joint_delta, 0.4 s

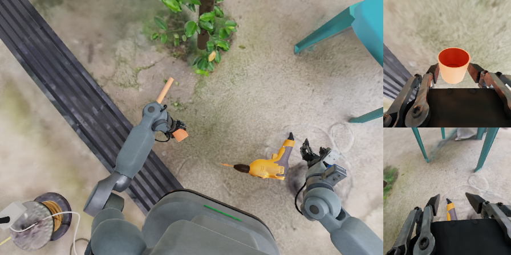R joints -44 28 -37 117 89 4 53, 419 -247 235, 65 -2 -76, -19 -97 -14, 66. L joints 68 -60 -24 -82 -125 38 -77, 282 306 60, -12 -22 -97, 79 -61 4, 61. Camera 281 95 1189, 4 14 -99, 34 -93 -12

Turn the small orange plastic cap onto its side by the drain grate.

R500500500500500500500501 L411509562626374466441459
